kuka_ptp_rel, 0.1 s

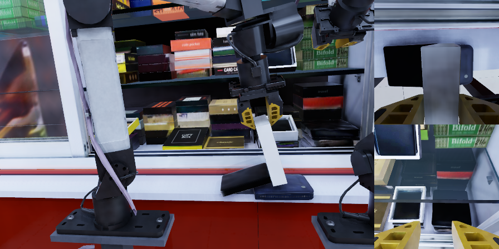R joints 13 40 60 -51 12 6, 234 -211 283, 86 -1 -50, 0 -100 0, 28. L joints -67 88 76 -66 -7 -65, 144 -52 135, 21 -14 -97, -3 -99 14, 27. Camera -409 8 257, 96 17 -21, 15 -99 -8

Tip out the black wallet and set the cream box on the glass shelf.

R: GRIP(27.9)
L: PTP_REL {A1 -0.05, A2 -0.04, A3 0.03, A4 -0.25, A5 -0.32, A6 -0.10}
L: GRIP(25.8)
